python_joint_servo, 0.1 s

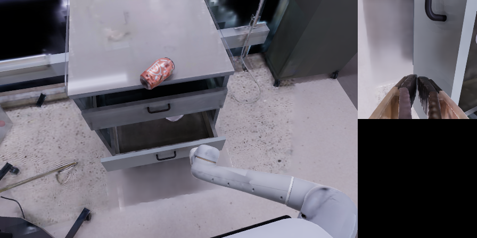R joints -44 63 78 99 -88 61 -30, 517 -182 -379, 43 -2 -90, 90 -3 43, 0. Camera 157 -10 672, 47 -13 -87, -26 -97 0
arm.servo_j([-0.766, 1.096, 1.364, 1.735, -1.533, 1.073, -0.520])
arm.gripper.move(0.000)

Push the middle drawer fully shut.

arm.servo_j([-0.736, 1.115, 1.347, 1.689, -1.546, 1.072, -0.527])
